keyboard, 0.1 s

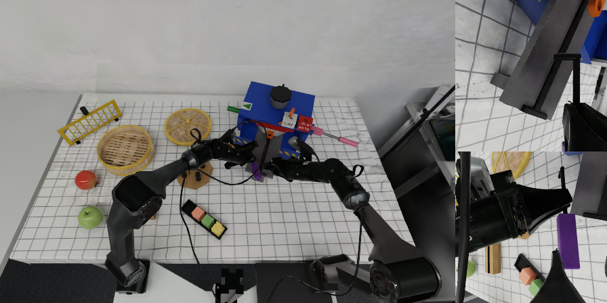R 160 696 392, -58 69 43, 75 66 -4, 40. L 106 757 469, 64 71 28, 67 -70 24, 6. Camera 910, 2 84 55, 100 -2 0

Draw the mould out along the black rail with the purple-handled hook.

L> x6
